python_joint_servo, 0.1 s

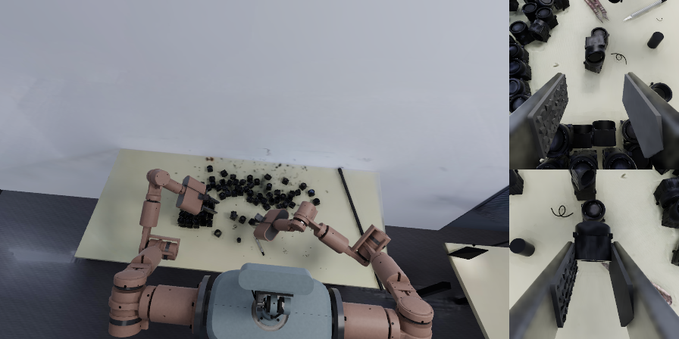R joints -47 91 31 -89 35 75 6, 411 61 75, 29 50 -82, 87 -50 0, 25. L joints -119 -83 95 -89 -57 107 68, 463 253 101, -4 -70 -71, -100 5 0, 44. Camera -89 40 1396, 51 3 -86, 9 -100 1
right.servo_j([-0.816, 1.583, 0.539, -1.550, 0.604, 1.306, 0.099])
right.gripper.move(0.025)
left.servo_j([-2.074, -1.449, 1.656, -1.557, -0.995, 1.874, 1.188])
left.gripper.move(0.044)

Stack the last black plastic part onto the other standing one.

right.servo_j([-0.810, 1.606, 0.543, -1.504, 0.603, 1.289, 0.088])
right.gripper.move(0.019)
left.servo_j([-2.070, -1.453, 1.656, -1.558, -0.996, 1.872, 1.188])
